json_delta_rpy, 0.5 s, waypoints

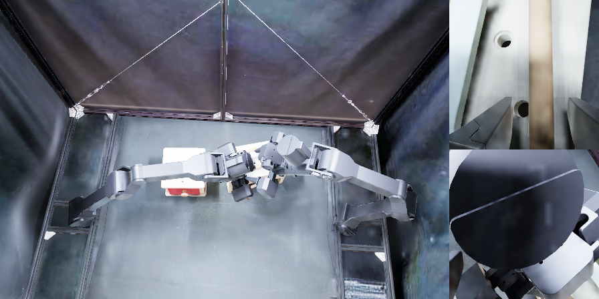R 102 -119 315, 22 74 -64, 96 -29 -1, 86. L 140 -96 151, 33 -46 -82, -91 -37 -16, 30. Camera -291 -33 1326, 40 0 -92, 3 -100 1

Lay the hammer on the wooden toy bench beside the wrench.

{"right": {"position": {"x": 0.0, "y": 0.0, "z": -0.1}}, "left": {"position": {"x": -1.4, "y": 16.7, "z": 39.2}, "rotation": {"roll": -0.5, "pitch": 0.1, "yaw": -0.3}, "grip": 0.53}}
